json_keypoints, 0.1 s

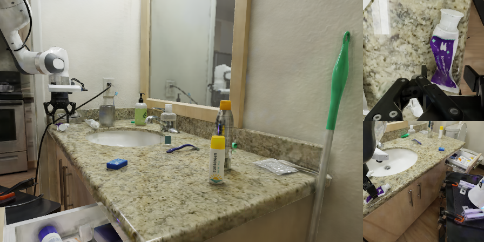R 549 145 38, -3 -1 -100, -85 52 2, 59. Camera -278 -844 235, 91 39 -15, 40 -92 3
{"arm": {"points": [551.9, 146.7, 157.6, 582.4, 124.6, 37.1, 515.4, 165.7, 38.3]}}

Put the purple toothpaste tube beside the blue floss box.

{"arm": {"points": [550.2, 146.0, 146.9, 584.0, 126.1, 26.9, 515.9, 165.1, 26.9]}}
